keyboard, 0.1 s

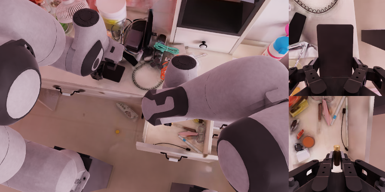R 90 949 214, -6 96 -28, -20 -29 -93, 13. L -155 904 409, 0 100 0, -34 0 -94, 68. Camera 959, 0 95 31, 100 0 0

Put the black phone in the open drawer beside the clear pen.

R> d7 r12 w8 i1 x13 L> x40
